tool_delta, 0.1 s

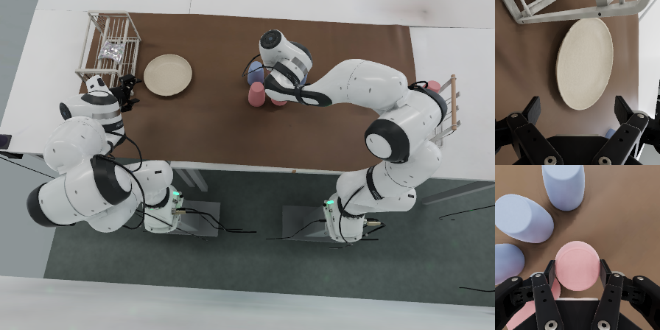R 148 1046 678, 22 96 15, 67 -4 -74, 60. L -454 1043 654, 38 65 65, 32 -76 57, 87. Camera 1168, 0 95 30, 100 0 0

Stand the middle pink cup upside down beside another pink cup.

R499491509501504501460 L500500500500500500501
